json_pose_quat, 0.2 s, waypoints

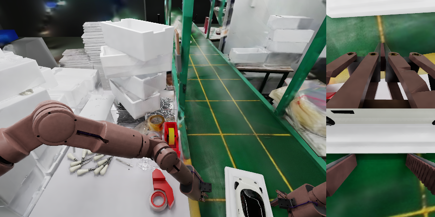R 265 -414 0, 5 20 -98, 96 -27 0, 81. L 329 -162 36, 10 -46 -88, -96 19 -21, 0. Base. Camera 58 -2 675, 79 0 -61, 0 -100 0
{"right": {"position": [0.265, -0.414, 0.000], "rotation": [0.064, -0.794, -0.599, -0.080], "gripper": 0.081}, "left": {"position": [0.329, -0.162, 0.036], "rotation": [0.106, 0.599, -0.764, 0.217], "gripper": 0.000}, "base": [0.000, 0.000, 0.000]}

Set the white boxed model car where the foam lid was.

{"right": {"position": [0.268, -0.404, -0.001], "rotation": [0.062, -0.791, -0.604, -0.078]}, "left": {"position": [0.327, -0.162, 0.035], "rotation": [0.106, 0.598, -0.764, 0.217]}}
